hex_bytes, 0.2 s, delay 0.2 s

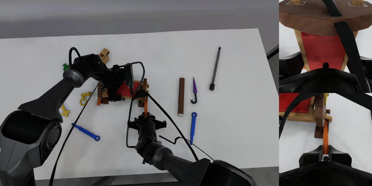R 25 738 144, -1 78 62, 100 1 0, 12. L -68 705 248, 37 93 -3, 8 0 100, 80. Camera 774, 0 95 31, 100 0 0

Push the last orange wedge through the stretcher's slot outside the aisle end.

82180481D800800800FFF7FC7FD8028037F97FB4EA
